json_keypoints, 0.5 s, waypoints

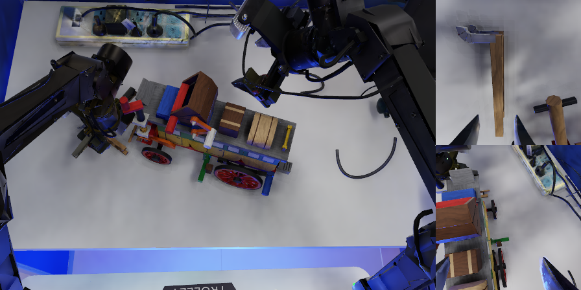R 375 -91 276, 31 57 -77, 87 -49 -1, 86. L 345 164 46, -1 0 -100, 79 -62 -1, 33. Camera -4 10 856, 38 -7 -92, -4 -100 6
{"right": {"points": [338.4, -158.9, 368.3, 329.2, -65.1, 277.0, 421.4, -117.0, 275.9]}, "left": {"points": [345.9, 164.1, 166.2, 365.4, 147.2, 46.1, 323.6, 180.2, 46.4]}}

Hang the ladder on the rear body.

{"right": {"points": [338.1, -159.1, 369.0, 329.0, -65.4, 277.5, 421.3, -117.7, 276.3]}, "left": {"points": [345.8, 164.3, 152.3, 366.6, 147.4, 32.5, 325.4, 179.8, 32.2]}}
